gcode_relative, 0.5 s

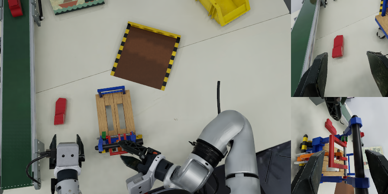R 230 42 153, 70 66 -28, 45 -9 89, 54. L 317 173 115, 92 -13 -37, -23 -93 -27, 51. Camera 78 37 947, 32 -11 -94, -33 -94 0

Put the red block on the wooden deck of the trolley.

T1 G91 G1 X-0.2 Y-0.2 Z-0.7 A0.0 B0.0 C0.0 S54.8
T2 G91 G1 X36.9 Y9.0 Z-33.3 A-6.7 B8.5 C7.3 S51.7
